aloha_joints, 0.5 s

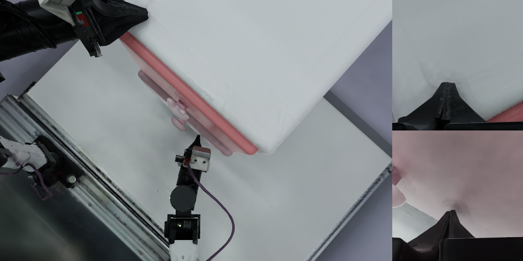R joints 42 95 50 33 12 2, 383 -3 168, 84 49 -23, 50 -87 0, 0. L joints -10 101 137 -45 16 3, 454 185 508, 89 -43 -15, -44 -90 -1, 0. Camera 364 -12 870, 4 4 -100, 68 -74 0
[-0.173, 1.762, 2.390, -0.778, 0.273, 0.058, 0.00, 0.737, 1.660, 0.868, 0.569, 0.208, 0.042, 0.00]

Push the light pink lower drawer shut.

[-0.168, 1.783, 2.394, -0.834, 0.261, 0.057, 0.00, 0.705, 1.709, 0.938, 0.604, 0.177, 0.026, 0.00]
